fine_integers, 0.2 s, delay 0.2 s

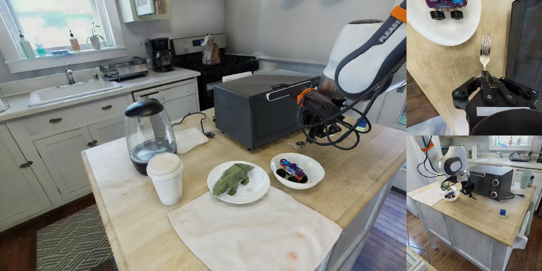R 561 -161 53, 21 -5 -98, 94 -25 22, 11. Camera 297 468 413, 71 -52 -47, -62 -78 -8
56063,-16095,5251,23513,18077,2075,1072

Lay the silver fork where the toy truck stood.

56765,-16078,1595,23190,18380,2046,22
